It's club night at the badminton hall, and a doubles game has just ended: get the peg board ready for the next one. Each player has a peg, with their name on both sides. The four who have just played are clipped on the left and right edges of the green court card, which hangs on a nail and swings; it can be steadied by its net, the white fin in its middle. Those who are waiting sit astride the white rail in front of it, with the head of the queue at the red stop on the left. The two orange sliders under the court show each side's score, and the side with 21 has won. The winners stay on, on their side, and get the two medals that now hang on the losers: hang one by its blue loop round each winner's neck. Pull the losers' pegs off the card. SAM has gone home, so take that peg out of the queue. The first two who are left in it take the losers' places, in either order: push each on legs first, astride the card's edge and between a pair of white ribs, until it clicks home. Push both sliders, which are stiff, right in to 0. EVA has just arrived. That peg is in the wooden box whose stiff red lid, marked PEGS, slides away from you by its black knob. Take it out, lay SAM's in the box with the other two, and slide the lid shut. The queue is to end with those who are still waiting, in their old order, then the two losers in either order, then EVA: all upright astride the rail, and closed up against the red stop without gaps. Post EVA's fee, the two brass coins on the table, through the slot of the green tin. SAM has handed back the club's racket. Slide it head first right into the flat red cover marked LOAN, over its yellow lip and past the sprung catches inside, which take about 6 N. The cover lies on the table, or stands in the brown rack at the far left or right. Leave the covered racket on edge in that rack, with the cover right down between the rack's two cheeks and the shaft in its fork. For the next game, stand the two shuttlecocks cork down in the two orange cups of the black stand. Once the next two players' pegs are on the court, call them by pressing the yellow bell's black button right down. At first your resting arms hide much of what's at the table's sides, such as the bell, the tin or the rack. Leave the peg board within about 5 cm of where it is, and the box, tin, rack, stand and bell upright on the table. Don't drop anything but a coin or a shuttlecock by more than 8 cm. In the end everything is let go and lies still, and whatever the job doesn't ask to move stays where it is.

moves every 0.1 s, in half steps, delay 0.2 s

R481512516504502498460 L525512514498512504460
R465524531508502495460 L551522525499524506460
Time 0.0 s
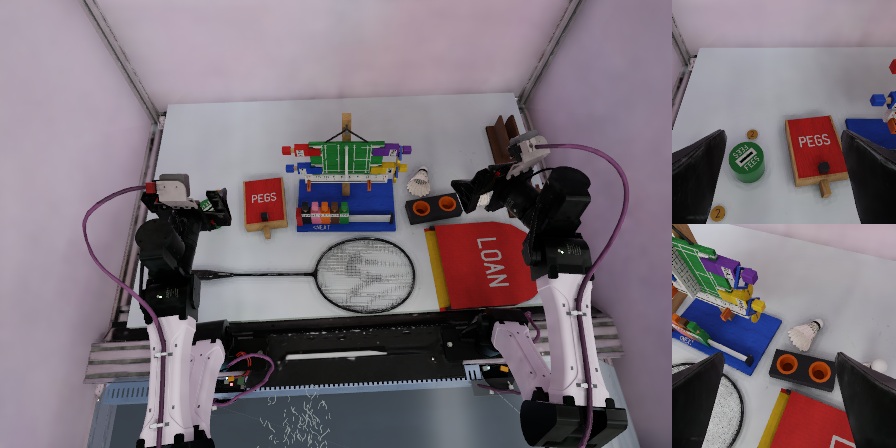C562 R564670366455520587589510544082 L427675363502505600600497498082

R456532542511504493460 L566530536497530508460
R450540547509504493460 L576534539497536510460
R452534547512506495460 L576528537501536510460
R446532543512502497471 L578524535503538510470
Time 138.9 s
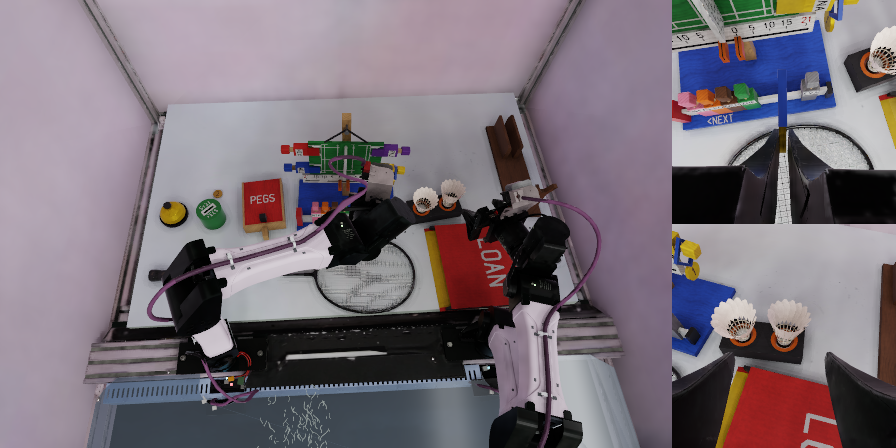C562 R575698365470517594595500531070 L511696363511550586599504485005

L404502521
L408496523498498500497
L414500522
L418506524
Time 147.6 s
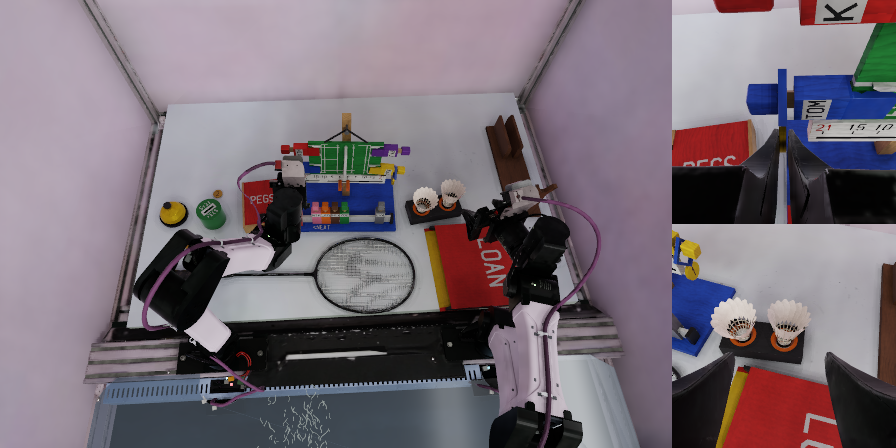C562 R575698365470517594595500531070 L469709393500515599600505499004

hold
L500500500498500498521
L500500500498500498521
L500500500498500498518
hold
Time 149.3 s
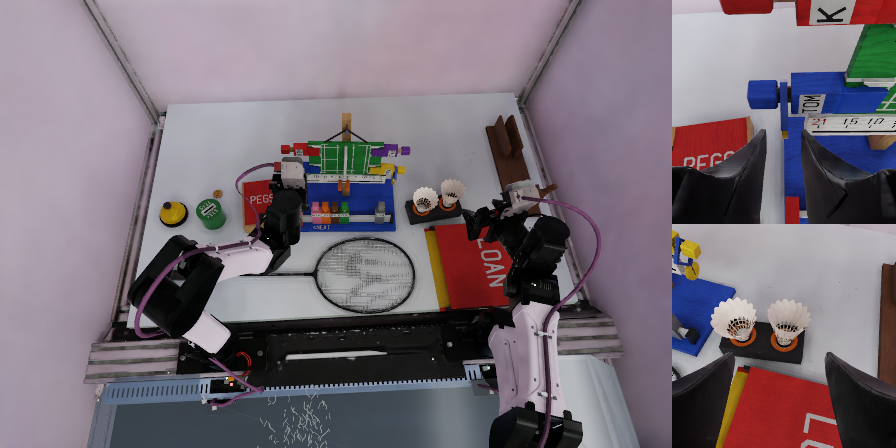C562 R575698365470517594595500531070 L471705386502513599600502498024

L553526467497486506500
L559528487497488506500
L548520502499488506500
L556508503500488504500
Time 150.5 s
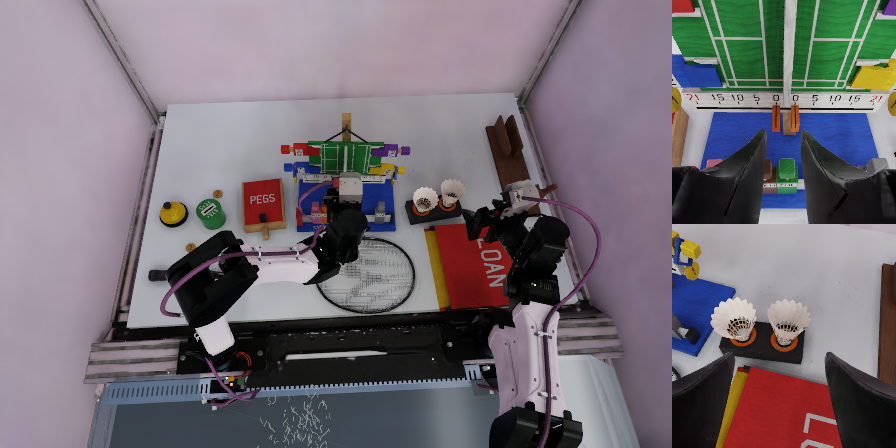C562 R575698365470517594595500531070 L503702380502510599600501498024

L560526498501492508500
L576526501501492506500
L566526498501494506500
L558542497501494508500
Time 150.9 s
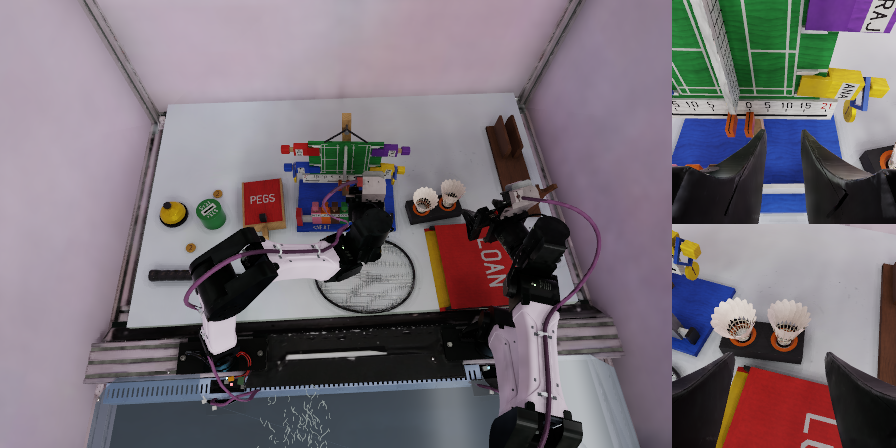C562 R575698365470517594595500531070 L517702380503508600600500497024

L548556498501494508500
L548566500503494508500
L546564498503496508500
L532544497505494506500
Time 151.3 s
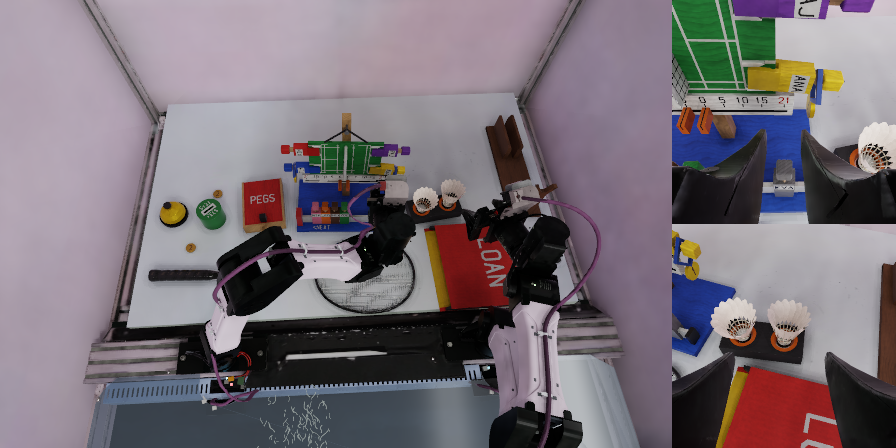C562 R575698365470517594595500531070 L526708380503508600600502497024

L517524512504494504500
L506512524504492502500
L501512530504492502500
L499518528502494504500
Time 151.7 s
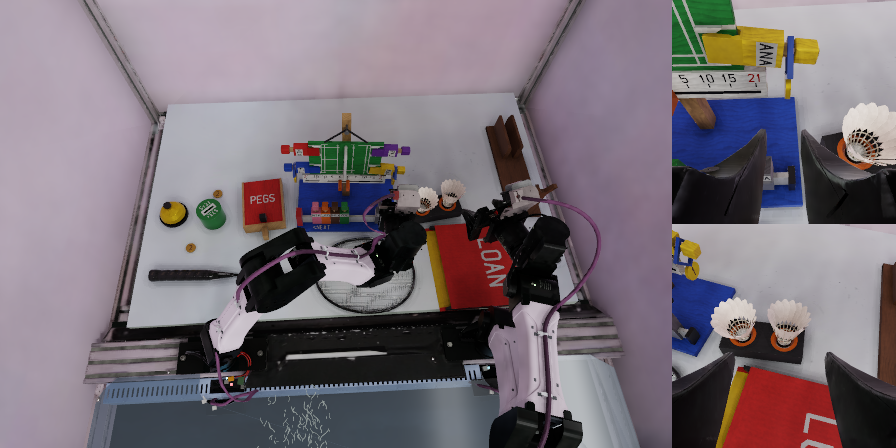C562 R575698365470517594595500531070 L530711380504507600600501496024

L495524529501494506500
L495526529501494508500
L500522526501496508500
L502524526501498508500
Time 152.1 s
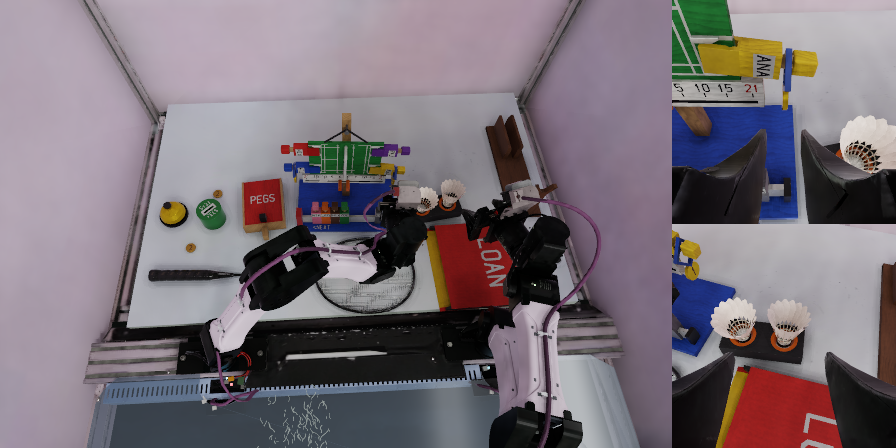C562 R575698365470517594595500531070 L530711383502506600600500498024

L500524520499498508500
L501522516499498506500
L501520512499498506500
L501522508499498506500
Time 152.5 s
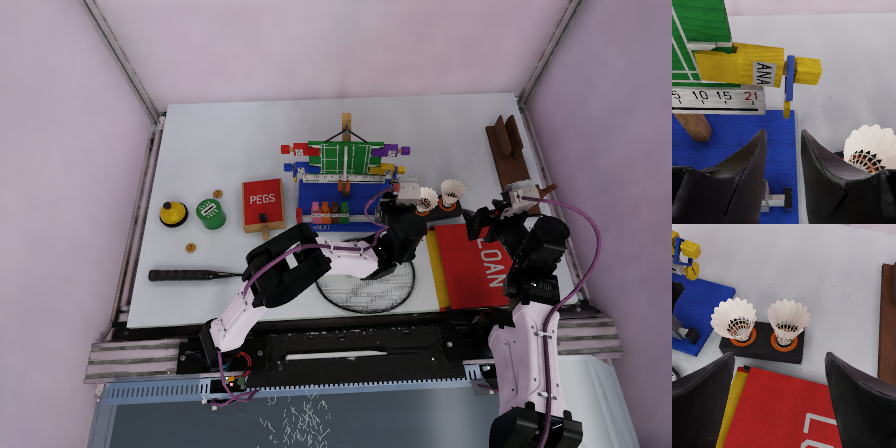C562 R575698365470517594595500531070 L530711385501506600600500499024

L501526506499500508500
L499528506499500508500
L499524506499500508500
L499514506
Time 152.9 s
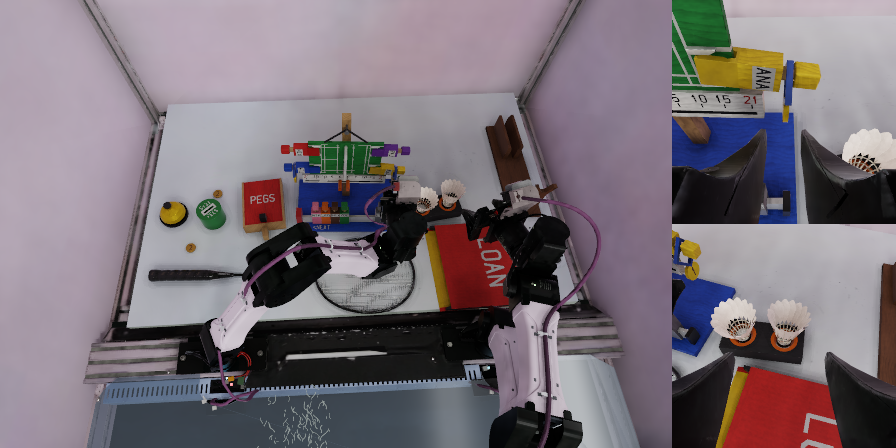C562 R575698365470517594595500531070 L530713386501506600600502499024

hold
L502492502
L502492500
L502494500
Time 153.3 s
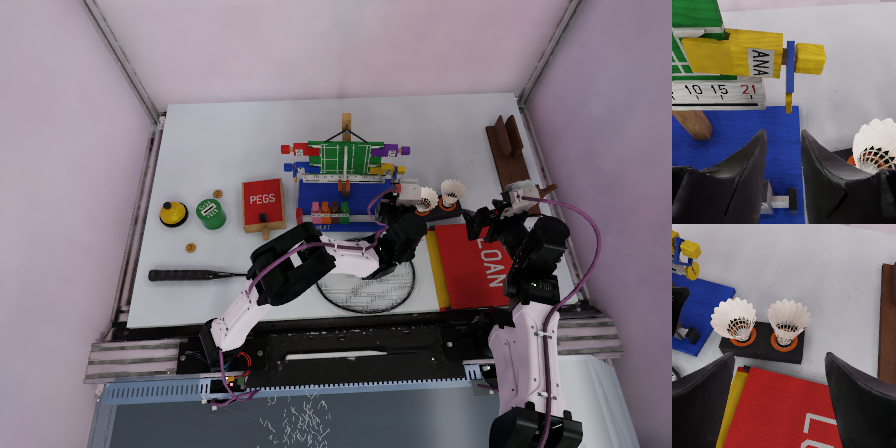C562 R575698365470517594595500531070 L530715386500507600600504499024

hold
hold
hold
L502500504
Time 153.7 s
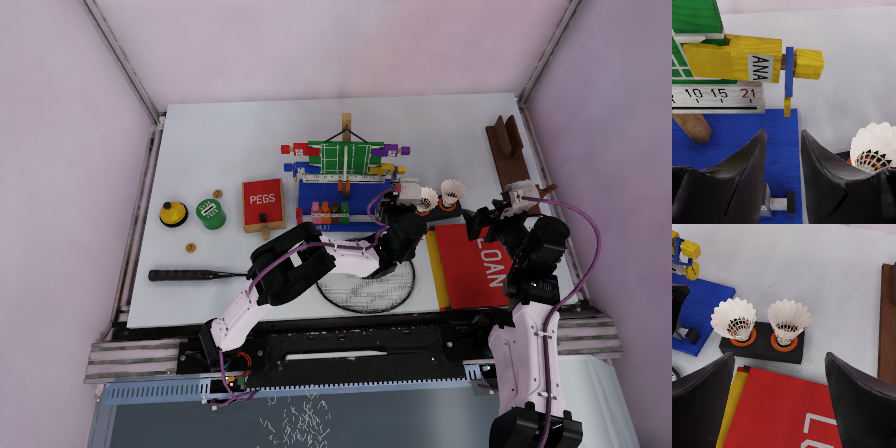C562 R575698365470517594595500531070 L530714387501506600600503499024

L505502510
L506502520
L503508528
L499512530
L498514520
L499512516
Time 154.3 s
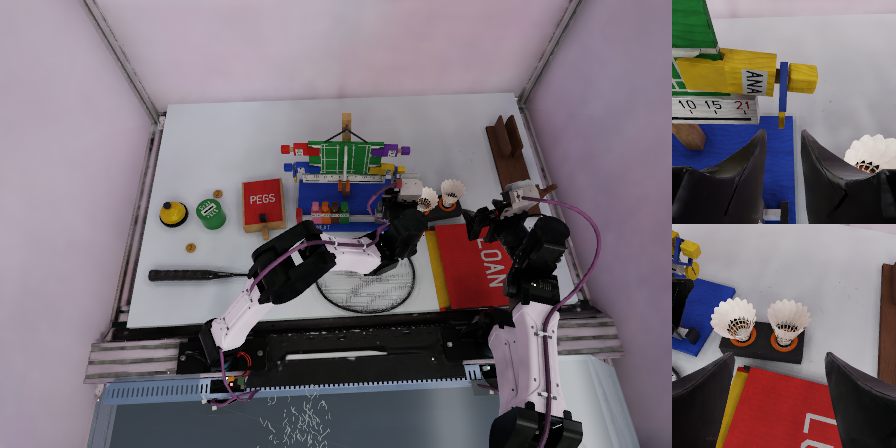C562 R575698365470517594595500531070 L531713390500505600600502500024

L501510514
L501510516
L498512520
L496514518
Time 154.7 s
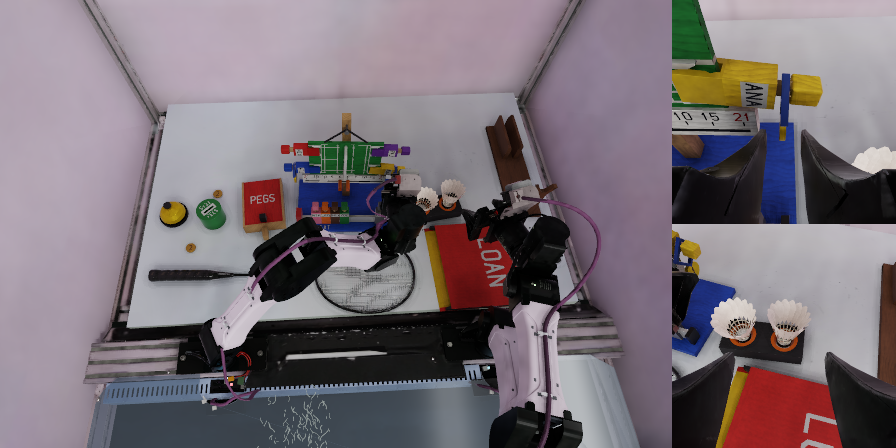C562 R575698365470517594595500531070 L531713393501505600600501499024

L497514512497500506500
L499514506497500506500
L500514502497500506500
L500516500497500506500
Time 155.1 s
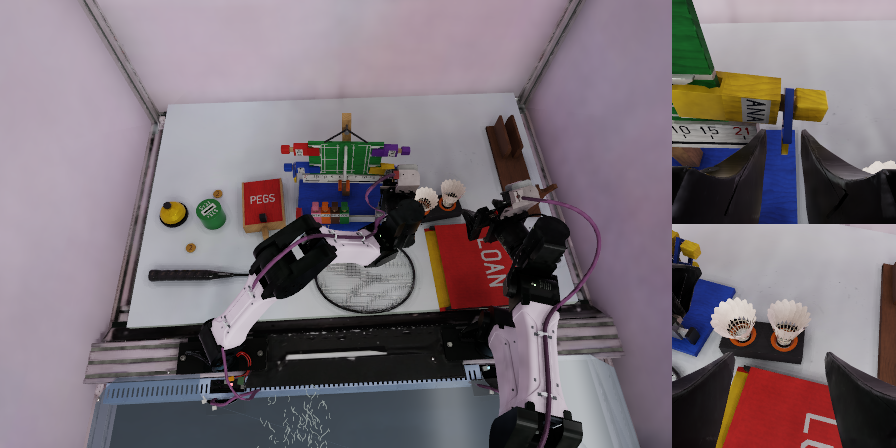C562 R575698365470517594595500531070 L531713395500505600600501500024

L500518498497500506500
L498518500497500506500
L498514498497500506500
L498510498
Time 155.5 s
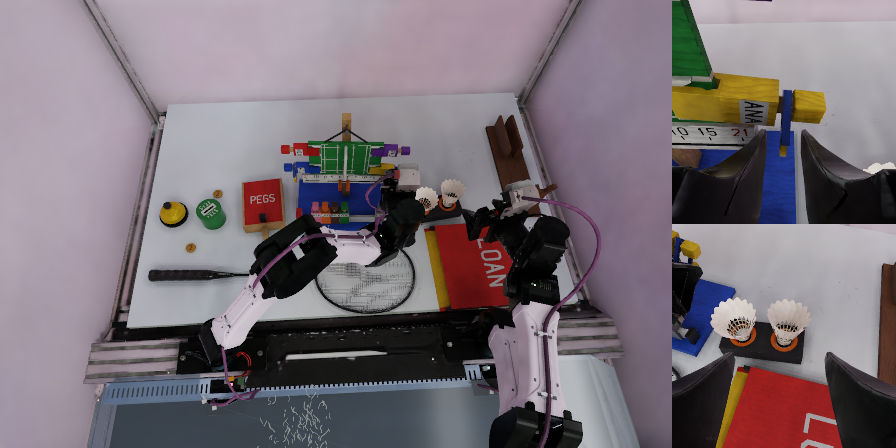C562 R575698365470517594595500531070 L531714395500505600600501500024

L500504500
hold
hold
hold
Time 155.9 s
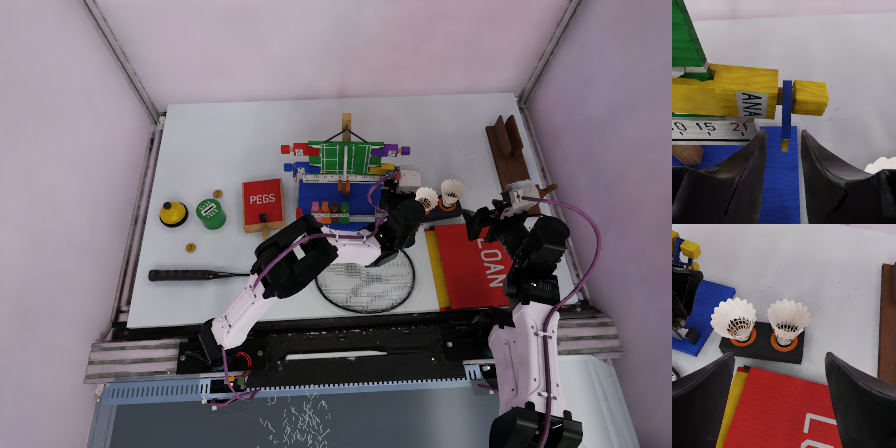C562 R575698365470517594595500531070 L530715395500506600600504500024

hold
L500498500500500498476
L500500500500500498476
L500500500500500498485
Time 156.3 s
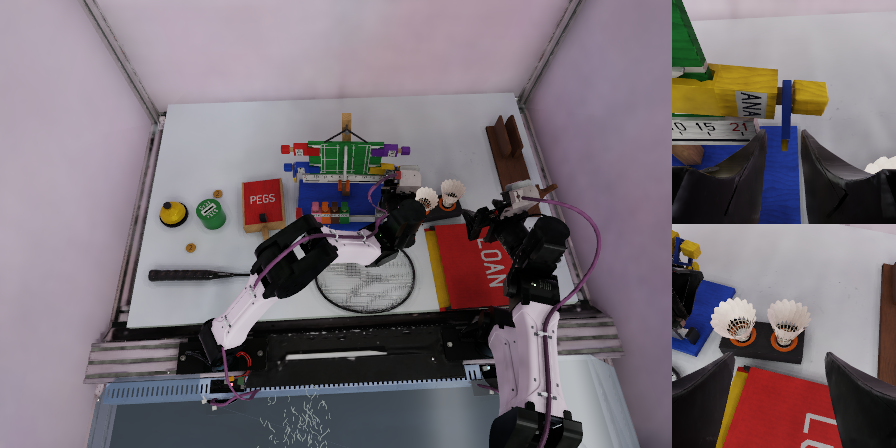C562 R575698365470517594595500531070 L530715395499506600600504500011

L502506496
L500506496
L500504496
L498504496
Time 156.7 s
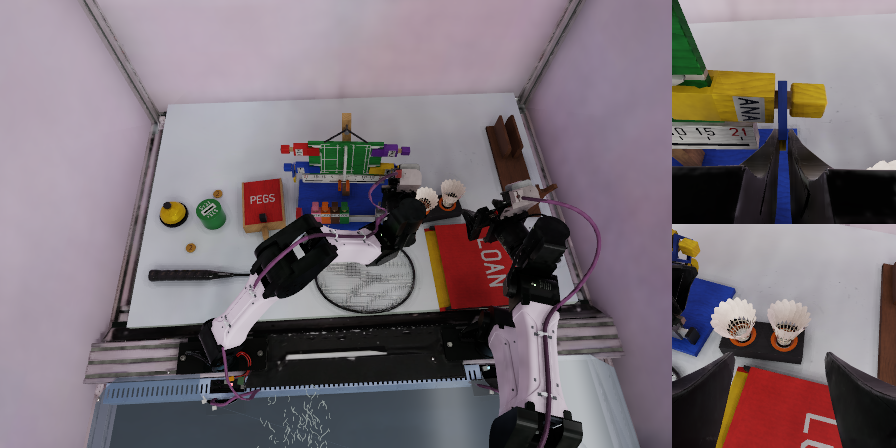C562 R575698365470517594595500531070 L531714395500506600600504500005

L498504496
L498502496
L498500496498502500497
L491514491482500504497
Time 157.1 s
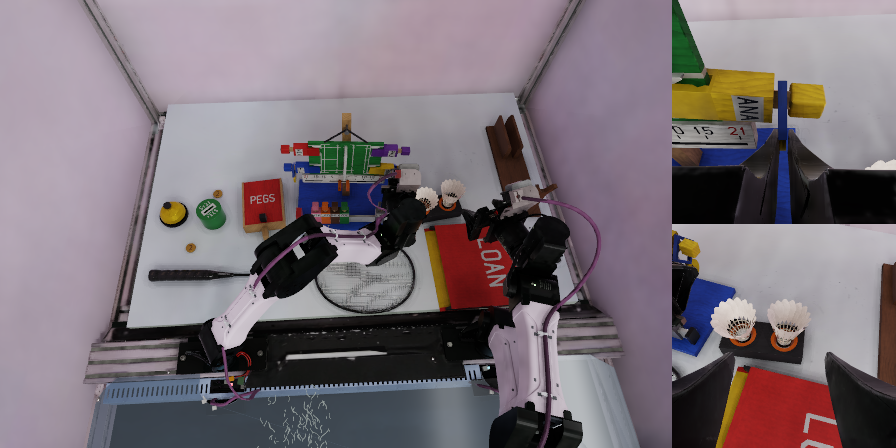C562 R575698365470517594595500531070 L531714395500506600600502500005

L484528483469500509497
L484522477457500512497
L486510475451502513497
L496492478453502508497
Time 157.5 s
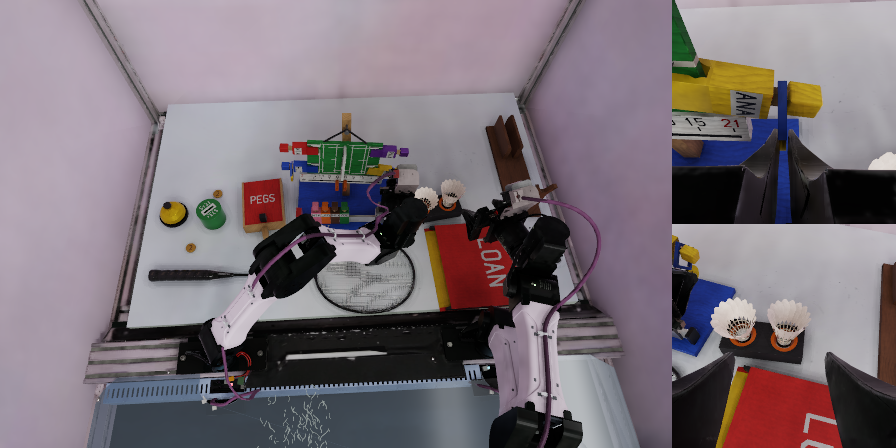C562 R575698365470517594595500531070 L529718394499515599600504500005

L504478482456504502497
L509464485458504498497
L509454489459502494497
L503458494469502493497
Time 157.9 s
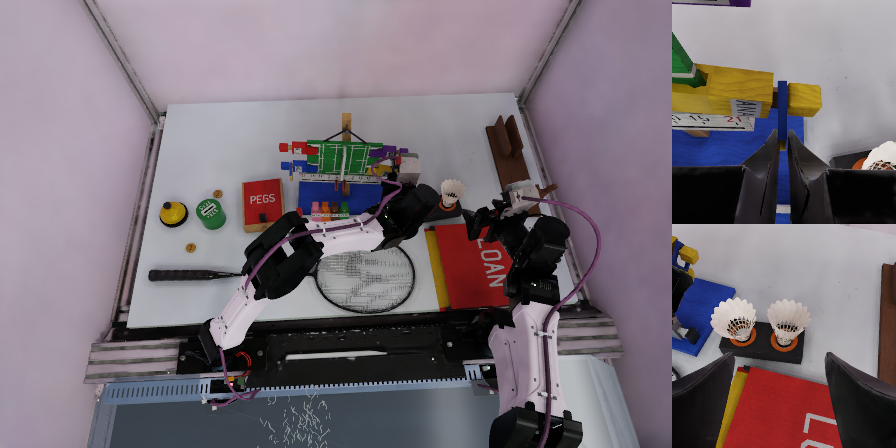C562 R575698365470517594595500531070 L531715392499536593600505499005

L498468498480498496497
L490492497486498501497
L490494499492498503497
L494488505
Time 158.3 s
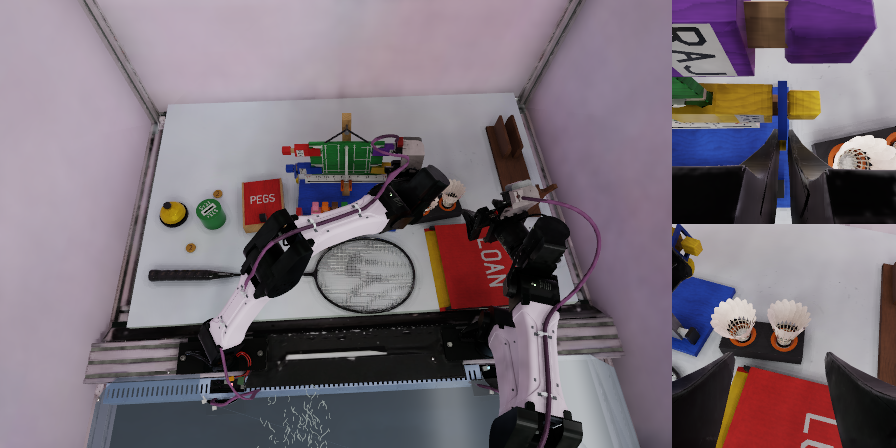C562 R575698365470517594595500531070 L532712391501546589600502498004

L497486508
L497484510
L499484510
L499484510
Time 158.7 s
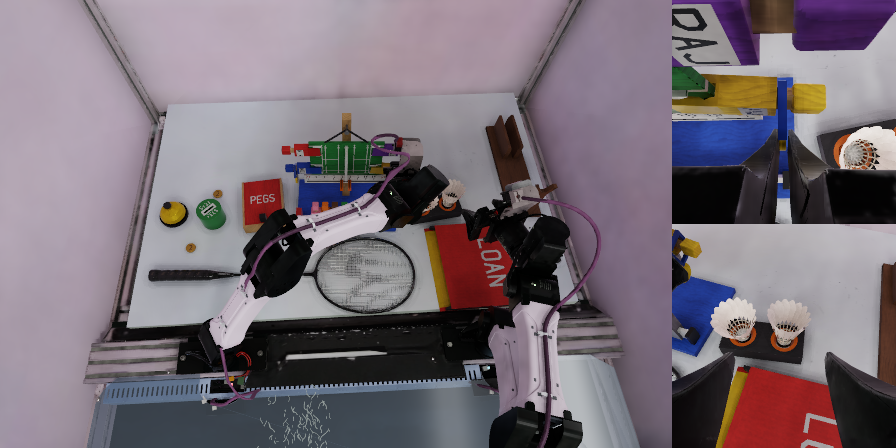C562 R575698365470517594595500531070 L531713391501548588600503497004

L499486508
L499492506
hold
hold
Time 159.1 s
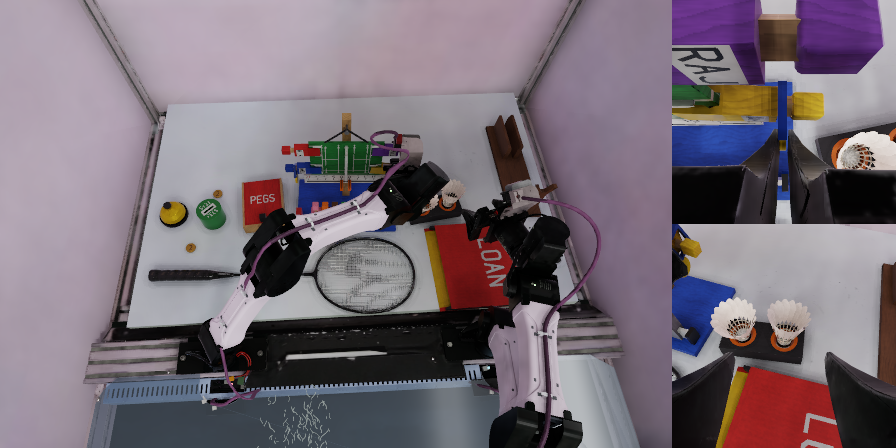C562 R575698365470517594595500531070 L531711392501548588600502498004

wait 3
L498502502
L498504502
L498504502
L498506502
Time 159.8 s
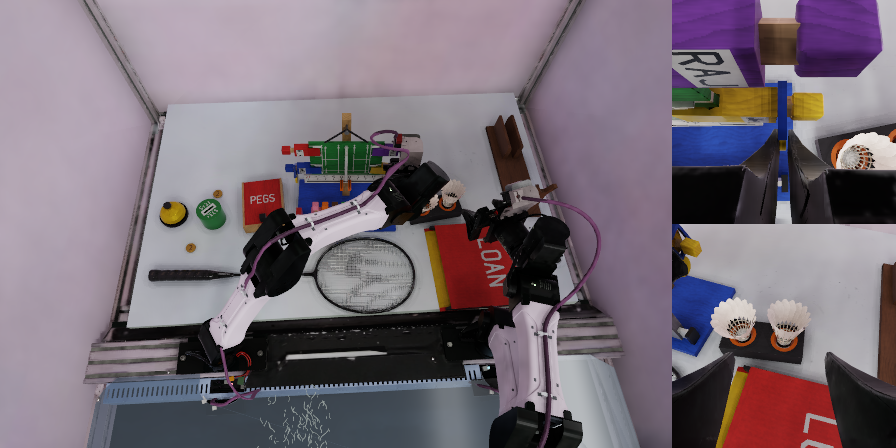C562 R575698365470517594595500531070 L531711392501548588600502498004

L500504502
L502502502502500500497
L510502501502504500497
L518500498502508500497
L524500498502512500497
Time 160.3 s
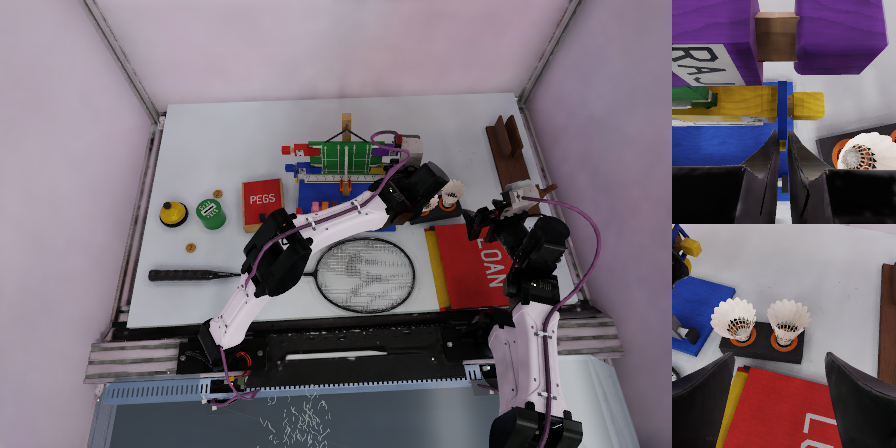C562 R575698365470517594595500531070 L531712392500548588600503498004

L528498497502514500497
L536500497502518498497
L542502494500522498497
L544502494500524498497
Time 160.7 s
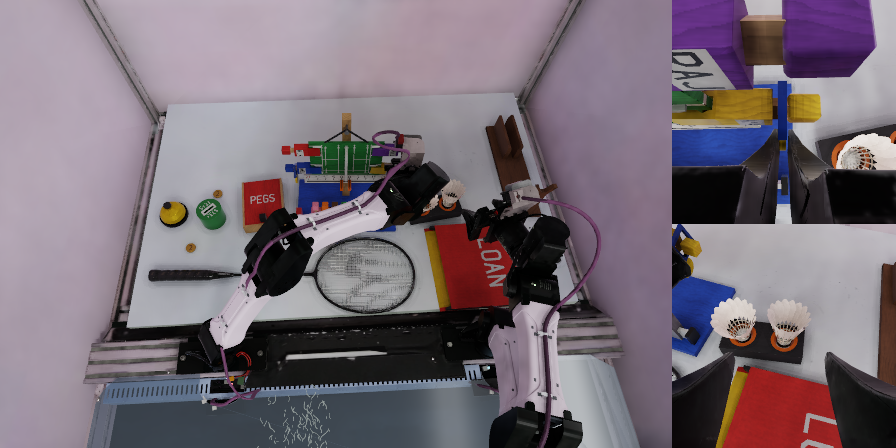C562 R575698365470517594595500531070 L533711392502547588600503495004

L541504492500522498497
L541504492500522498497
L541506492500522498497
L541506492500522498497
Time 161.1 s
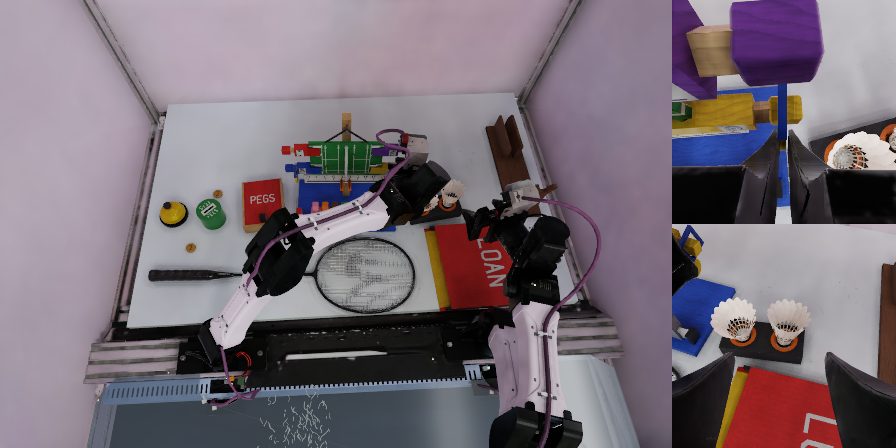C562 R575698365470517594595500531070 L535712393507547588599504490004

L535504493500518498497
L529502491500516496497
L525502492500512496497
L525502492500512496497
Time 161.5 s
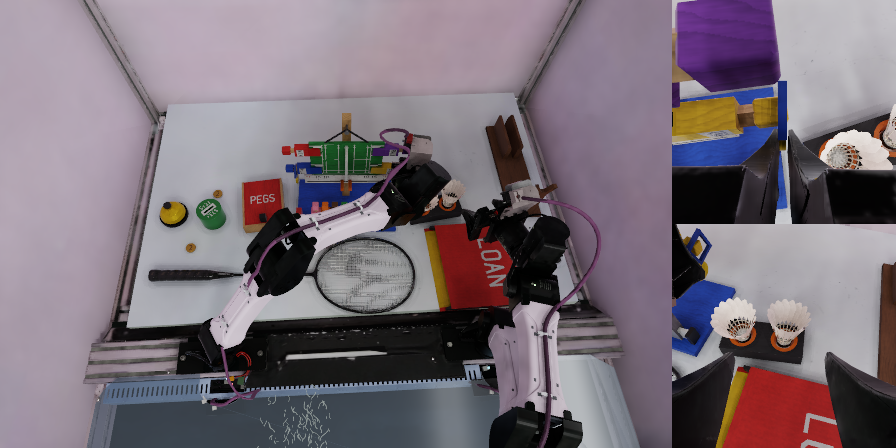C562 R575698365470517594595500531070 L537712393510547588599505486004

L523502492500510496497
L523502492500510496497
L519502492500508496497
L515504493500506498497
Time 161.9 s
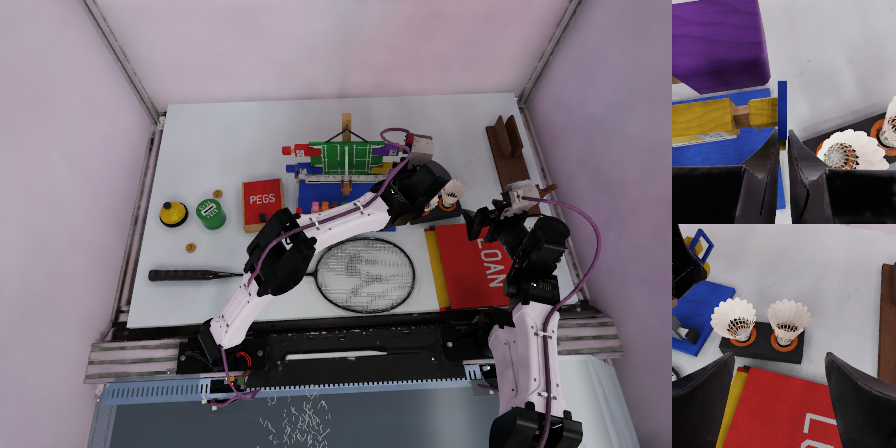C562 R575698365470517594595500531070 L539712393513547587599503483004

L507504493
L502506496
L496508496
L494508499
